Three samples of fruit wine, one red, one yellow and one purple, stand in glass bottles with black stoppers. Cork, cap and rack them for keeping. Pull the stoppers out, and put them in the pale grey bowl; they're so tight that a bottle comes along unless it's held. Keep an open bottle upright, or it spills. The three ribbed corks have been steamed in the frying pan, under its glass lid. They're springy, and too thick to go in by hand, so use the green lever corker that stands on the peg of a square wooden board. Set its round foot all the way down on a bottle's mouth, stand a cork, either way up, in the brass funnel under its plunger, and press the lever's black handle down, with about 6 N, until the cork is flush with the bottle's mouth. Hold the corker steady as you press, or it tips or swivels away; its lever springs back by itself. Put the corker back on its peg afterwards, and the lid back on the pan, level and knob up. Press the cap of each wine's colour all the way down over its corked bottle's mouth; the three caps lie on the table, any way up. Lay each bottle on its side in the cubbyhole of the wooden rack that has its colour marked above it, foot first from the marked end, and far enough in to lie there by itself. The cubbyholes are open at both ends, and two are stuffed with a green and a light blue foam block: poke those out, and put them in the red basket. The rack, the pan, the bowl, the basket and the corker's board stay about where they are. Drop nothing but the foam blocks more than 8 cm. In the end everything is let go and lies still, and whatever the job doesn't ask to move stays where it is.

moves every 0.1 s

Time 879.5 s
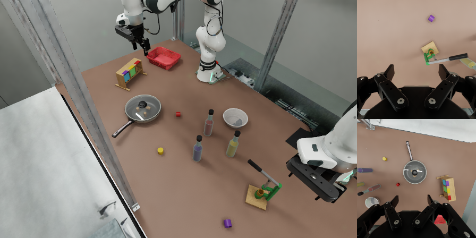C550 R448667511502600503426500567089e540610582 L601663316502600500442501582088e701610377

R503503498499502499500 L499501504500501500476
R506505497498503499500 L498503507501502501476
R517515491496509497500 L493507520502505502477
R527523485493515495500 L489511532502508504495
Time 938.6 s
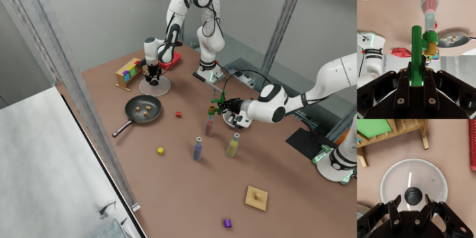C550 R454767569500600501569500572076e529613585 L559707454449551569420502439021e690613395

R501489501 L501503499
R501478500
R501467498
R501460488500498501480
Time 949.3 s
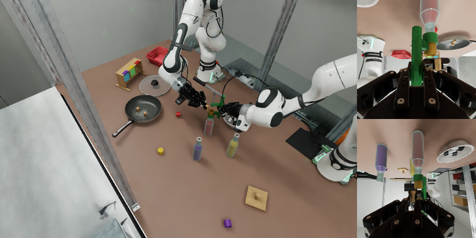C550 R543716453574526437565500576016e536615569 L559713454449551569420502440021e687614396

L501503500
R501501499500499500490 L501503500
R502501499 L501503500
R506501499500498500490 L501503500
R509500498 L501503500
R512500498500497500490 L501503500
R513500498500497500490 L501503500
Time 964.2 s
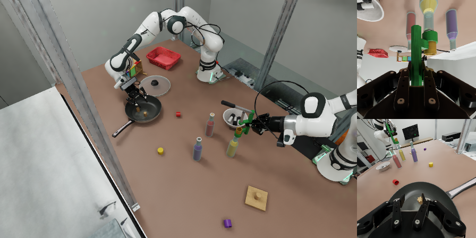C550 R443755494565556449430518431056e490649571 L589706418428551547446502416021e727608385

R484514497484483512500 L501494502502500504490
R491511495487487508500 L499492503503500504490
R498510492491492504500 L498489503503500504490
R502511489493495502500 L499489502503500504490
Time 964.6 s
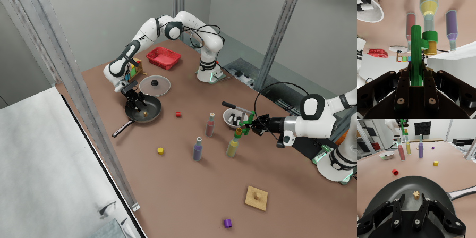C550 R442763494567557452440504420056e486657570 L589708418428551548446502416021e726608386

R504510488495498501500 L499489502502500503490
R504510487496500501500 L499488502502500503490
R503507488 L499486502502500503490
R503504489 L499486501502500504490
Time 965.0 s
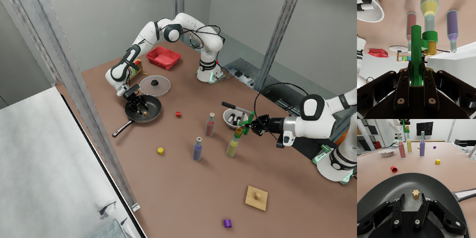C550 R444770492567556452441502419056e485661569 L589708418428550548446502416021e726608386

R503500490 L499487501502500503490
R502498490 L500487500501500503490
R502495491 L501489500
R501493491 L501492500
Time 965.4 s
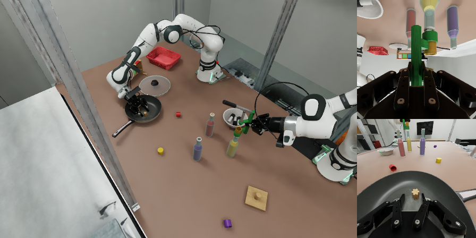C550 R445773491567556452441501419056e485662569 L588705418427548549446502416021e727608386

R500491492 L502496500
R499489493 L502500500
R499488494 L503503500
R499488494 L503504500
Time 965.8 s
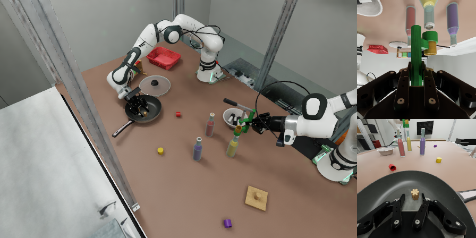C550 R446773491567557452441501419056e485662568 L588704418426547549445501416021e728608385

R499488495 L502504500
R498489497 L501503500
R498490500
R499493501
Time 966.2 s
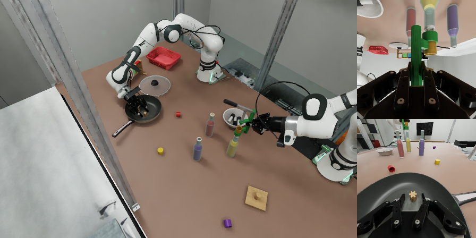C550 R445771489566556451441499419056e485662569 L589705418427547549445501416021e728608385

R501496502
R504499501
R505501500
R504501499
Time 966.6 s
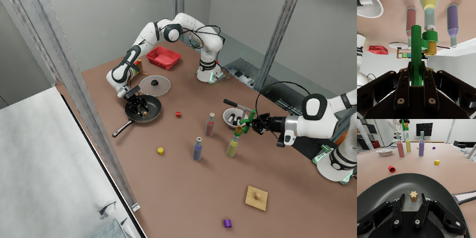C550 R445771490567556450441499420056e485661570 L589705418427547549445501416021e728608385

hold
hold
R498499499
R498499499
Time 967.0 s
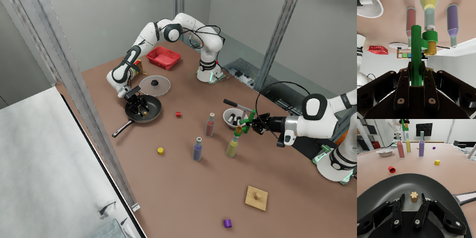C550 R446771490567556450440500420056e485661570 L589705418427547549445501416021e728608385

hold
hold
hold
hold
R499501499500500500460 L500501500
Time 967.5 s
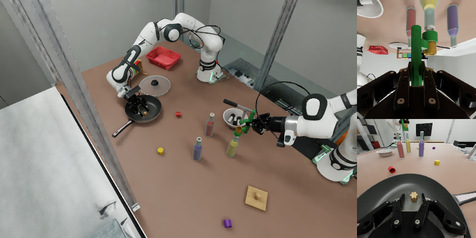C550 R445770490567556450440500420055e485661570 L589705418427547549445501416021e728608385

R499501499500500500460 L500502500
R499501499500500500460 L501505500
R499501499500500500462 L502507499
R499501499500500500476 L502508499
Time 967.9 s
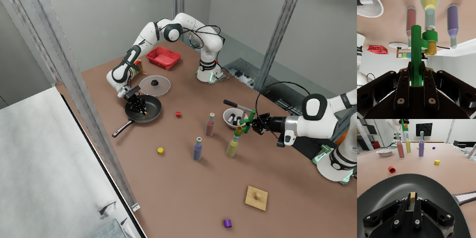C550 R445770490567556450440500420016e485661570 L589705418426547548446502416021e728608385

R499501499500500500484 L502508498
R500501499500500500484 L501507499
R499501499500500500484 L500506499
R499498499 L500505499
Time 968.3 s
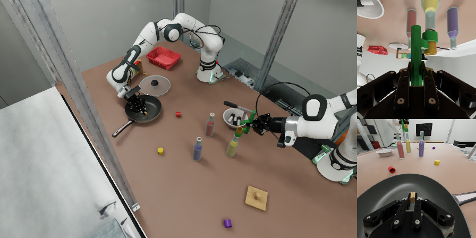C550 R445770490567556450440500420016e485661570 L590706418426548548446503416021e728608385

R499495499 L500504499
R499486500 L500504499
R499478500 L499504499
R500468500 L499503499
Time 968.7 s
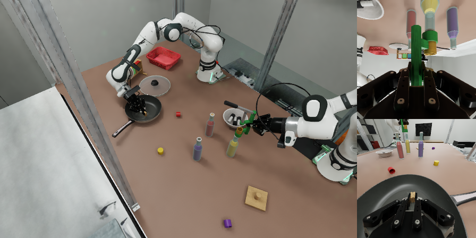C550 R444768489566556450440500420016e485659570 L590707418426548548446502416021e728608385

R503460500 L499502500
R511455498 L499502500
R519454495500500499490
R534455487500501499490
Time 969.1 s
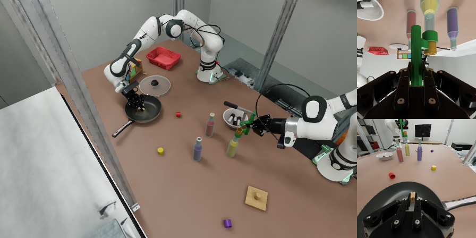C550 R445757487565556449439499421016e488653570 L590707418427548549445501416021e728608386

R547456481
R562458472501502499490
R571461466502503500490 L499500500
R579465462502503501490 L499501500
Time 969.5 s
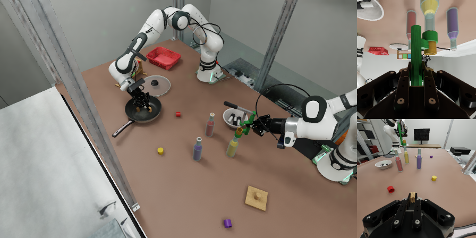C550 R459745476566554448438500422016e497641569 L590707418427548549445502416021e727608386

R583467462502503501490 L499503500
R584470462502503502490 L499506500
R582472463502504502490 L499509500
R581474463502504502490 L499512500
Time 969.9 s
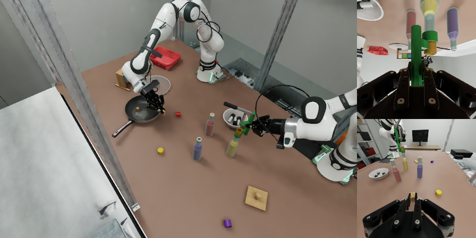C550 R483735461564555446435500424016e509630566 L589708418426547549446501416021e726608386

R580475463502504502490 L500515500
R579476463501503502490 L500515500
R578477462501503502490 L500515500
R577477461501503502490 L501512500
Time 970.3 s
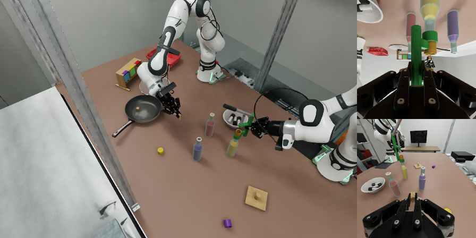C550 R507728446562555444433501426016e521623564 L589712418426547549446501416021e724608386

R576477461501503502490 L501509499
R576477460501503502490 L501506499
R575476460501503502490 L501503499
R572476460500503501490 L501503500
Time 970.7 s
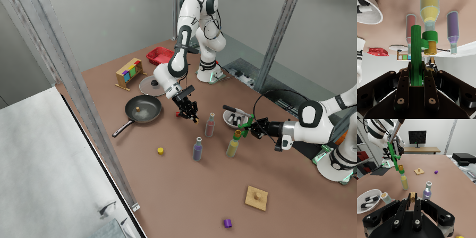C550 R530722432560555443431501428016e530620562 L589713418426547549445501416021e723608387

R569476461500503501490 L501503500
R562477463500503501490 L501503500
R556476463499503501490 L501503499
R547477466 L501503499
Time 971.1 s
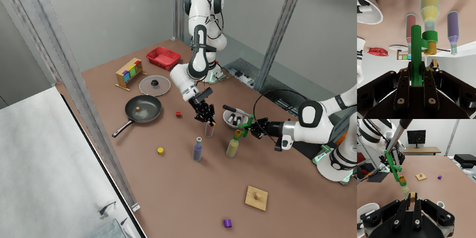C550 R551716422558556442429501430016e536619559 L589713418426547549445501416021e723608387

R541480468 L501503499
R534486474 L501503500
R530492478499501500490 L501503500
R528500483 L501503500
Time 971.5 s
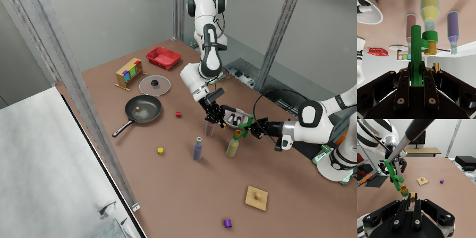C550 R562712416557557441428501431016e540619557 L589713418426547549445501416021e723608387

R527505486 L501503499
R525507488 L501503499
R522507489 L501503499
R517504489 L501503500
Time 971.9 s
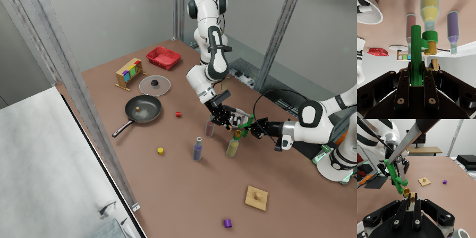C550 R569715415557557441428502431016e541620555 L589713418426547549445501416021e723608387

R512502490 L501503500
R507499490497500500490 L501503500
R504497491497500500490 L501503499
R502496491497500500490 L501503499
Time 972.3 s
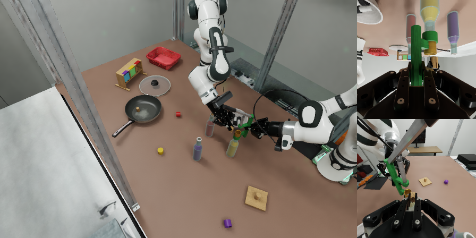C550 R571716415557557441427503432016e541621554 L589713418426547549445501416021e722608387

R502497491497499500490 L501503499
R502497491497499501490 L501503499
R502497491497499501490 L501503499
R502497492497499501490 L501503499
R501499495 L501502499
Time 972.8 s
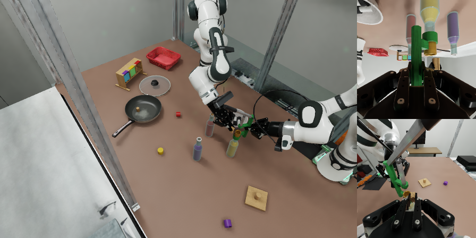C550 R572715413557557440427501431016e540621553 L589713418426547549445501416021e722608387

R500500497 L501502500
L501502500
L501502500
L501502500
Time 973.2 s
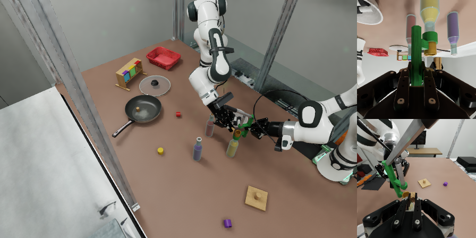C550 R572715413557556440428500431016e540622552 L589713418426547549445501416021e722608387

R499499502 L501502500
R499499502 L501502500
R500499502 L501502500
R500499502 L501502500
R500500502 L501502500
